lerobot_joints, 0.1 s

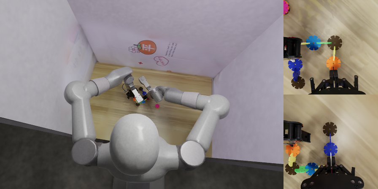R joints 79 31 -111 -97 114 33 -36, 424 -39 58, 29 22 -93, 60 -80 0, 1. L joints -87 15 123 -66 -21 -12 -59, 415 60 56, -19 -14 -97, -59 81 0, 1. Camera 18 -10 1261, 32 1 -95, 3 -100 0
{"right_j1.pos": 79.0, "right_j2.pos": 30.5, "right_j3.pos": -111.2, "right_j4.pos": -96.6, "right_j5.pos": 114.5, "right_j6.pos": 32.7, "right_j7.pos": -36.2, "right_grip.pos": 2, "left_j1.pos": -86.9, "left_j2.pos": 14.7, "left_j3.pos": 123.1, "left_j4.pos": -66.1, "left_j5.pos": -21.3, "left_j6.pos": -12.1, "left_j7.pos": -59.5, "left_grip.pos": 2}

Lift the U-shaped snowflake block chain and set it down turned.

{"right_j1.pos": 81.6, "right_j2.pos": 31.7, "right_j3.pos": -113.6, "right_j4.pos": -92.7, "right_j5.pos": 104.2, "right_j6.pos": 37.6, "right_j7.pos": -21.6, "right_grip.pos": 0, "left_j1.pos": -86.2, "left_j2.pos": 15.1, "left_j3.pos": 121.8, "left_j4.pos": -68.2, "left_j5.pos": -24.9, "left_j6.pos": -2.9, "left_j7.pos": -57.8, "left_grip.pos": 0}
